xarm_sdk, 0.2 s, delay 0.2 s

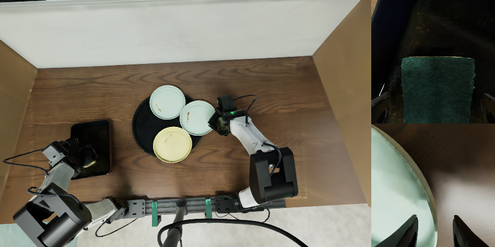R 345 -176 55, 21 18 -96, -58 -77 -27, 32. L 240 442 30, 37 19 -91, 45 -89 -1, 78. Camera 79 -29 872, 33 -1 -94, -5 -100 -1
right.set_servo_cartesian([344.9, -175.6, 54.7, -164.2, -3.2, -38.1])
right.set_gripper_position(294)
left.set_servo_cartesian([240.4, 442.1, 30.0, -179.7, -24.8, 26.8])
left.set_gripper_position(727)

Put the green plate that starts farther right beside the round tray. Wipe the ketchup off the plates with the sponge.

right.set_servo_cartesian([342.0, -176.0, 51.8, -164.5, -3.0, -37.8])
right.set_gripper_position(288)
left.set_servo_cartesian([236.3, 439.3, 25.7, -179.7, -24.2, 26.8])
